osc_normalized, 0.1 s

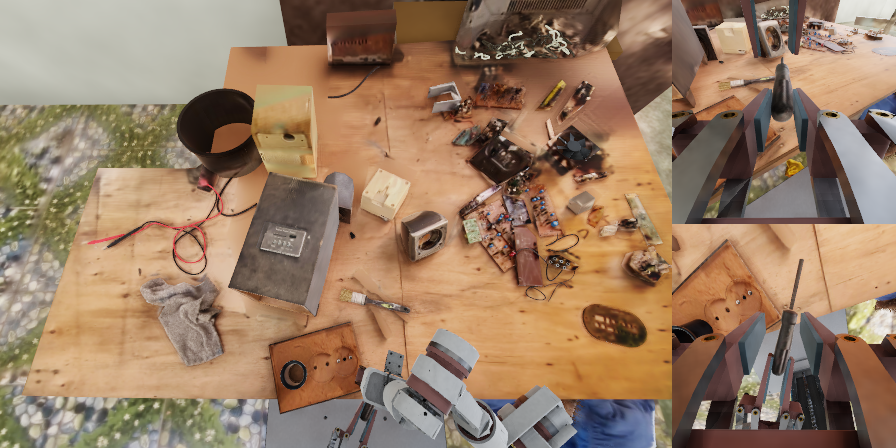R 248 -31 147, 0 0 -100, -31 -95 0, 32. L 186 -5 116, 80 -46 -38, -49 -87 0, 18. Camera 309 42 814, 37 2 -93, 1 -100 -2

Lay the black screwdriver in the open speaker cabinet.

[0.059, 0.006, -0.004, 0.003, 0.005, 0.183, 0.14, -0.006, 0.051, 0.003, -0.018, 0.000, 0.022, 1.00]
